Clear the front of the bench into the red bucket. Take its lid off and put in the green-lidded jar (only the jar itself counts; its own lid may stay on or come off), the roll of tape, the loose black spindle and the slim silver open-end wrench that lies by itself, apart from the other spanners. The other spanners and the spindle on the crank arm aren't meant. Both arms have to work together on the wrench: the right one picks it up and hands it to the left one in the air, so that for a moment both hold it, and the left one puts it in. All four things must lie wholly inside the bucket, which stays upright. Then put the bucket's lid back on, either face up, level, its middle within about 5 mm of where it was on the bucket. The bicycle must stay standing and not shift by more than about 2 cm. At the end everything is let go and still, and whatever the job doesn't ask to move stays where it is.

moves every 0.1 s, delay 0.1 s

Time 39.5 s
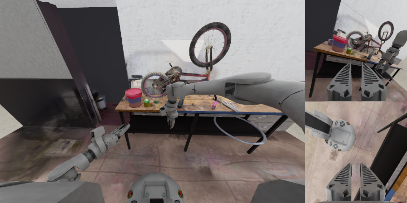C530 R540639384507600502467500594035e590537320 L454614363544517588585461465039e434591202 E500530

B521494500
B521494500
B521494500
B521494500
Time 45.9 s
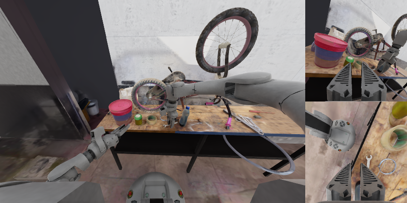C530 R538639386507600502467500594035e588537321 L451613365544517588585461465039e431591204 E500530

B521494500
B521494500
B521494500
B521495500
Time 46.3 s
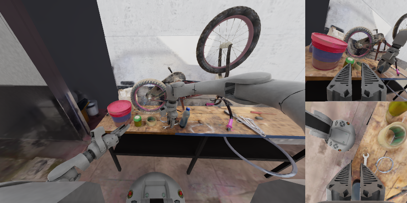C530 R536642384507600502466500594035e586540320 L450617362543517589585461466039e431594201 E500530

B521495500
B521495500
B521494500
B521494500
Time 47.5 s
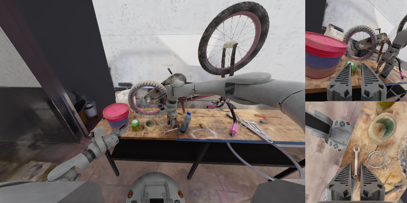C531 R539640382507600502467500594035e590539318 L453615361543517589585461466039e434592199 E500530

hold
hold
R500513500499501500500
R500523500499502500500
R500525498
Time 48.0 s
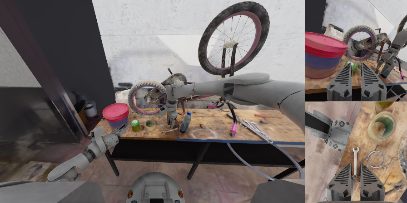C531 R539643383507600502467500595035e589540318 L453615361543517589585461466039e434592199 E500530

R501522497499501500500e495501502
R501519498e496498502
R500510505
R500508503
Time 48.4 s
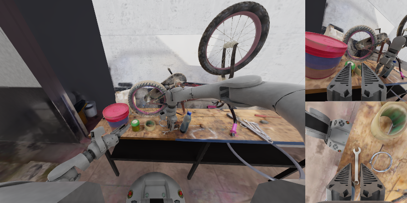C531 R540651382507600501468501595035e587542318 L453615361543517589585461466039e434592199 E500530

R501510499
R501510498
R501509499e498496502
R501508499e498494502
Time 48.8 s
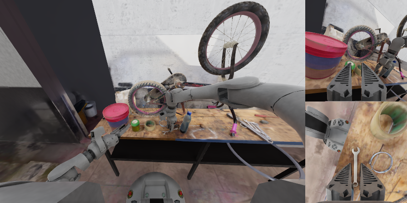C531 R540654382507600501469501595035e586543319 L453615361543517589585461466039e434592199 E500530

R499502504
R500503503
R501503501
R501503499
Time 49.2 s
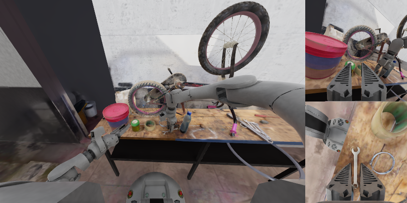C531 R540655383507600501468501595035e586542319 L453615361543517589585461466039e434592199 E500530

R501503498
R501503498
R501503498
R501503498
R500502499
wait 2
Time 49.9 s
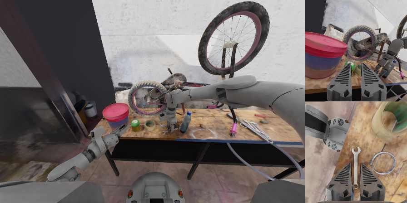C531 R540656383507600501468501595035e586542319 L453615361543517589585461466039e434592199 E500530

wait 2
R500500500500501500466
R500500500500501500466
R500500500500500500486
R500500500500500500489
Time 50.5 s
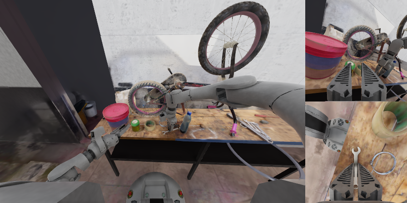C531 R540656382507600501469501595013e586542319 L453615361543517589585461466039e434592199 E500530

R500500500500500500489
R500500500500500500489
R491488499501500501490
R482476497501499502490
R477468499502498503490
R485476500
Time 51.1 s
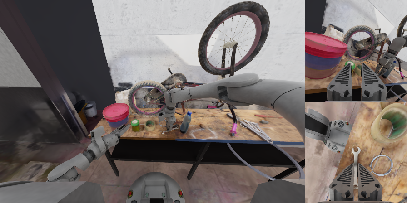C531 R535651381505600502468500595013e586540319 L453615361543517589585461466039e434592199 E500530

R481481503504497506490
R472481504507494511490
R478485504506495509490
R478486504506495509490
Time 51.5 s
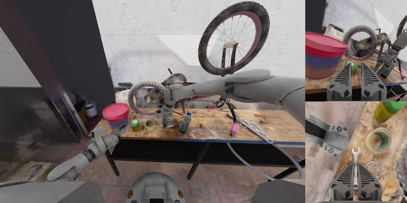C531 R527644381495600508463491592012e591537318 L453615361543517589585461466039e434592199 E500530

R469484506509493513490
R478488504506494509490
R480490502506495509490
R470486505509493512490
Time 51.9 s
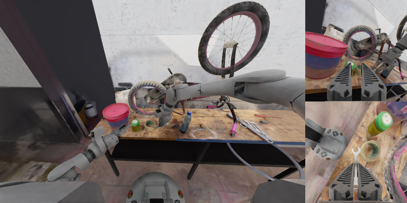C531 R516640382481597516458477588012e597537315 L453615361543517589585461466039e434592199 E500530

R479490502507494508490
R479490502507494508490
R470486503510493511490
R478490501507495508490
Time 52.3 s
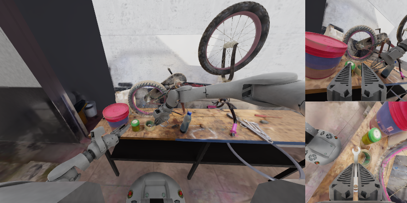C531 R506635384466591524455461580012e602538312 L453615361543517589585461466039e434592199 E500530

R478490500507495508490
R469486503511493511490
R478490500508494508490
R478491499507495508490
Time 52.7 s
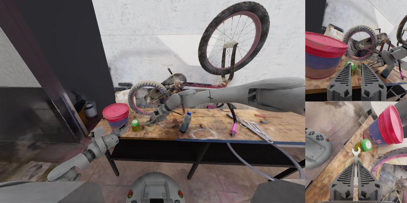C531 R495630384452582531455446571012e606541309 L453615361543517589585461466039e434592199 E500530

R470486501511494510490
R478491498508495507490
R478491498508495508490
R470487500511493510490
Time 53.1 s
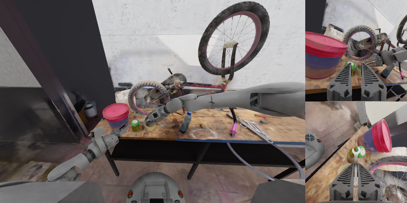C531 R486626384441572537457433561012e608545307 L453615361543517589585461466039e434592199 E500530

R478493497507495507490
R479494497508495507490e499516496
R471490499512493510490
R478494497507495507490
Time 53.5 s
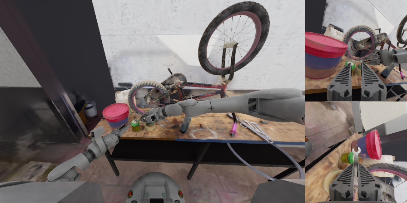C531 R475621384430558541462420547012e607549305 L453615361543517589585461466039e434592199 E500530

R478494497507495507490
R470486500511493510490
R477492498508495507490
R490498498503498503490 L505501512500501499500
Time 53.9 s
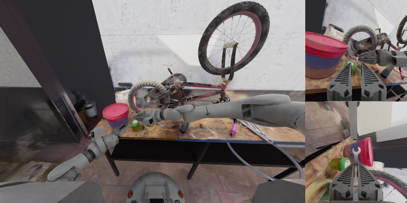C531 R464617383420543541469411533012e605555305 L453615361543517589585461466039e434593201 E500530

R497499500 L508501520
L507501518
R499498501 L505501515500501500500
R499498501 L505503514
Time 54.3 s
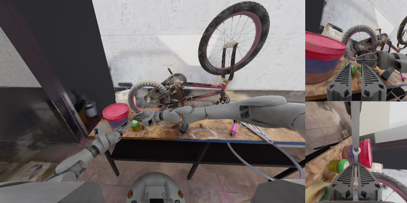C531 R464617383419542541470410532012e604556305 L456615366544515588584460465039e434595205 E500530

R499498501 L505503514500501500500
R499498501 L504502512
L503502509
L503502507500501500500
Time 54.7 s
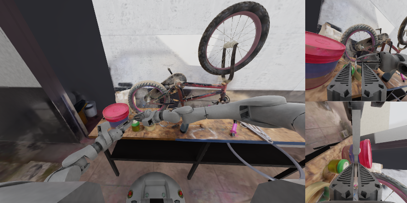C531 R463616383419542541470410532012e604556305 L458615371545515588584459464039e433597209 E500530

L503503506
L503502506
L503502506
L502502506
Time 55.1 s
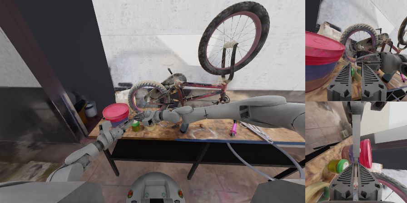C531 R463616383419542541470410532012e604556305 L459615373546514588583459463039e433598212 E500530

L501502505
L501502503500501500460
L501503501500501500460
L501502501500500501481
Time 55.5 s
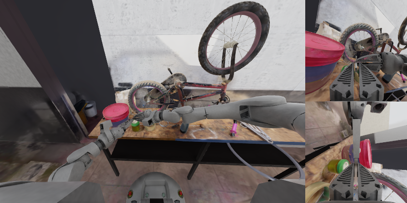C531 R463616383419542541470410532012e604556305 L459615375546514587583459462013e432599213 E500530

L501501501500500501493
L501500501500500500493
L501500500500500500493
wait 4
R500500500500500500525
R500500500500500500525
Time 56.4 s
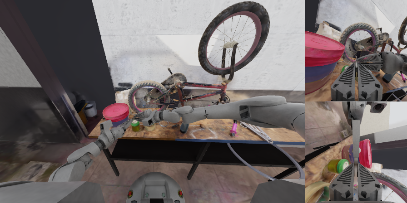C531 R463616383419542541470410532014e604556305 L459616375546514587583460463007e432599213 E500530

R500501500500500500520
hold
hold
hold
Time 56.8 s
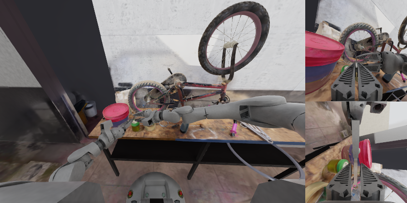C531 R463616383419542541470410532035e605556304 L459616375546514587583460462007e432598213 E500530

hold
R506498497 L488491496502501500493
R512495494 L477482491504501501493
R508495495504500503500 L476475494504501502493
R501498497507500507500 L480471499503502502493
R498503495506501507500 L484473502503503501493
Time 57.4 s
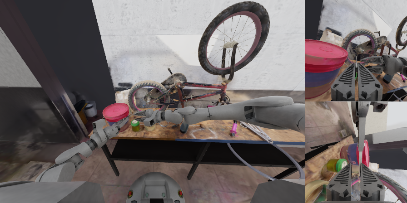C531 R465613382417536543473407527035e607556303 L450608372547512588584463460007e429597212 E500530

R495505495506502507500 L482473502503502501493
R491502495507503507500 L478474501502502501493
R491504495506503506500 L479475500501502501493
R487503495506504506500 L479475501501502502493
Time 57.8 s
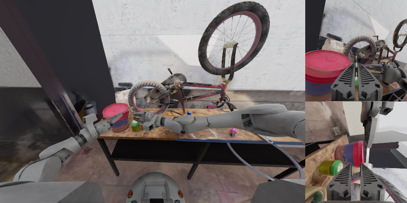C531 R462611381415522548485403517035e605562300 L442598372549510587584466457007e423596214 E500530

R484502495506505506500 L479475501502503502493
R484502495506505505500 L481476501502502501493
R490502497503503503500 L488486501
R491501499502502503500 L491489500500501501493
